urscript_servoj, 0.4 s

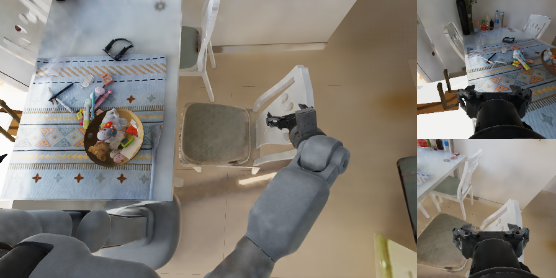R joints -128 6 83 56 49 -12 -49, 433 -795 203, 72 0 -70, 19 -96 20, 102. L joints 129 -70 -74 -136 -27 31 31, 300 340 133, 78 -22 -59, -28 -96 -1, 102. Camera 151 -565 860, 25 5 -97, 1 -100 -5
servoj([-2.2289, 0.1116, 1.4552, 0.9752, 0.8605, -0.2147, -0.8619]) # right
rq_move(0) # right
servoj([2.2506, -1.2296, -1.2876, -2.3734, -0.4790, 0.5361, 0.5364]) # left
rq_move(0) # left

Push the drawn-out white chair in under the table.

servoj([-2.2757, -0.0064, 1.3157, 0.7906, 1.1667, -0.2164, -0.7592]) # right
